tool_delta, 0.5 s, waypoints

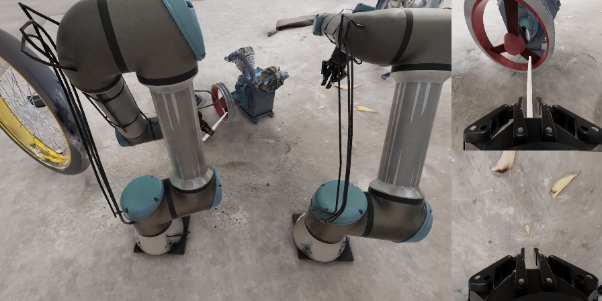R 438 620 978, -26 96 -14, 47 0 -89, 25. L -98 711 787, 40 85 35, 65 0 -76, 36. Camera 754, -2 73 68, 100 3 0

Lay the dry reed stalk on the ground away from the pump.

R500500500500499500501 L499501509500500500464
